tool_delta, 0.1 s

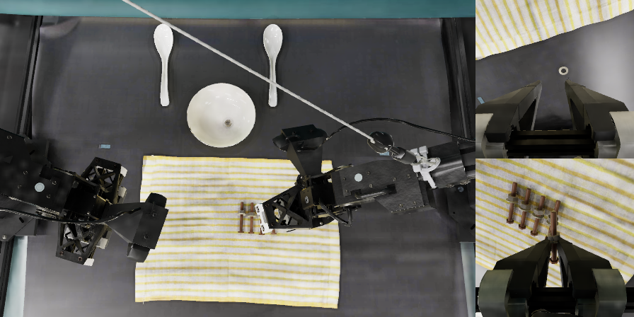R 79 739 104, -30 95 -4, 92 30 26, 4. L -221 705 96, 0 100 -1, -28 -1 -96, 24. Camera 797, -1 96 27, 100 1 0

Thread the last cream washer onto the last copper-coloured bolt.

R494503516483499515496 L486510518500500505501
